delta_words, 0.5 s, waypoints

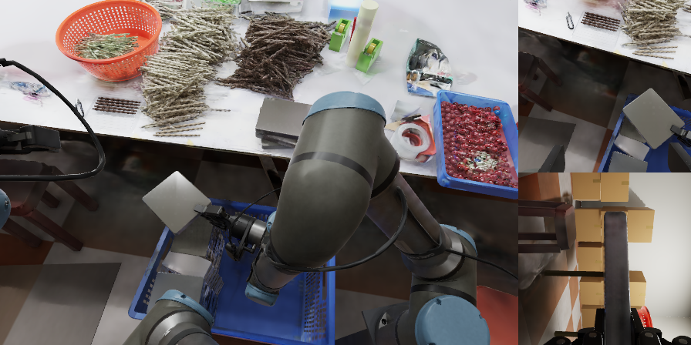R -179 875 404, -92 4 39, -5 -100 0, 22. L -380 421 302, -11 87 49, 98 2 19, 88. Camera 844, 0 85 52, 100 0 0

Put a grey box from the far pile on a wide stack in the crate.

R left 35 down 168 near 118 tipnear 2 ccw 28 tipright 2 close 22
